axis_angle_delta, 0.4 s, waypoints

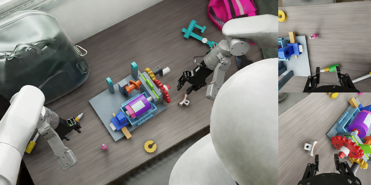R 311 -145 90, -2 60 -80, 57 66 49, 35. L 356 263 145, -16 -22 -96, -1 98 -22, 36. Camera 52 198 1220, 27 -16 -95, -51 -86 0

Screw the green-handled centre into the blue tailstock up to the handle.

right position: -1.5 -0.6 -0.1; rotation: -0.43 -0.67 0.61 17.3; gripper: 3.5
left position: 1.0 1.0 -1.3; rotation: -0.09 0.22 0.97 18.4; gripper: 3.6
